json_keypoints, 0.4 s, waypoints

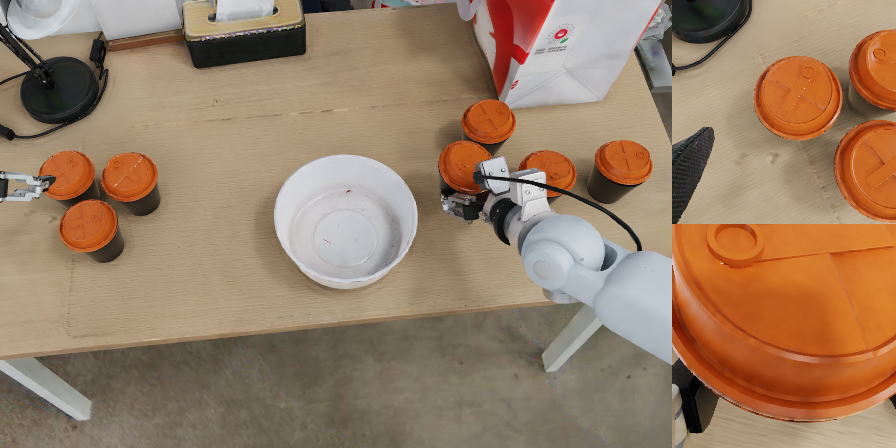R 680 -226 81, 75 14 -65, 18 -98 0, 69. L 734 451 183, 59 -25 -77, -39 -92 1, 97. Camera 175 54 1004, 44 -6 -89, -13 -99 0
{"right": {"points": [590.2, -243.5, 159.1, 671.8, -182.8, 81.5, 688.1, -270.2, 81.1]}, "left": {"points": [663.2, 481.3, 275.4, 711.4, 397.2, 183.7, 756.6, 505.2, 183.0]}}

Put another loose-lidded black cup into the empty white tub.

{"right": {"points": [591.2, -244.4, 161.1, 673.3, -185.7, 83.5, 688.6, -269.2, 83.1]}, "left": {"points": [663.8, 480.6, 278.6, 712.5, 396.2, 187.1, 758.0, 504.9, 186.9]}}
